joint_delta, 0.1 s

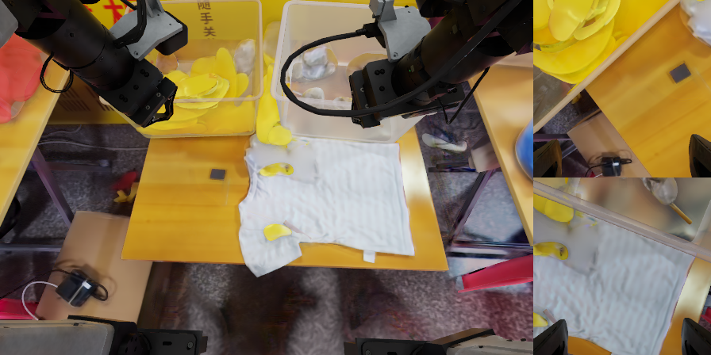R joints 17 89 90 -70 0 0, 328 -133 220, 34 10 -94, 28 -96 0, 71. L joints -5 89 90 -71 0 32, 342 204 221, 35 -3 -94, -57 -80 -19, 78. Camera 48 9 551, 45 3 -89, 4 -100 -2

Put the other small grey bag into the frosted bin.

R500500500500500500501 L501499496500499499501
